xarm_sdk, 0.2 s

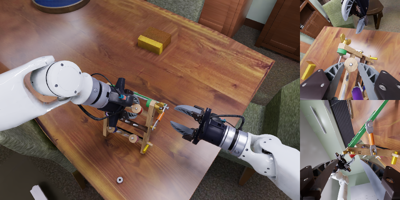R 449 35 224, 16 99 1, -28 6 -96, 57. L 435 165 229, 41 -47 -78, -91 -11 -40, 28. Camera 84 6 804, 56 18 -81, 30 -95 0
right.set_servo_cartesian([448.8, 34.5, 224.2, -89.2, 16.6, -9.3])
right.set_gripper_position(585)
left.set_servo_cartesian([435.5, 165.3, 228.7, -152.8, -28.5, -96.6])
left.set_gripper_position(287)

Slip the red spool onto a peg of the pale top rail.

right.set_servo_cartesian([448.7, 34.8, 224.2, -89.3, 16.6, -9.3])
right.set_gripper_position(594)
left.set_servo_cartesian([436.4, 165.1, 225.7, -152.7, -28.4, -96.6])
left.set_gripper_position(0)
